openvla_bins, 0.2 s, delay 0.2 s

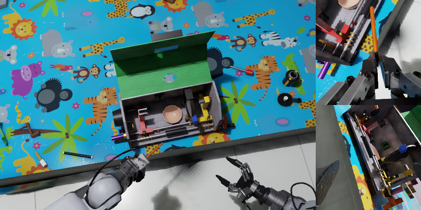R 234 229 1287, -79 -52 31, 26 -76 -60, 100. L -51 197 1235, 31 -14 94, 68 73 -12, 6. Camera 1605, 0 -36 -93

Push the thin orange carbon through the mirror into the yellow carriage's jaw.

128 128 128 128 128 128 253 136 112 138 133 134 142 0
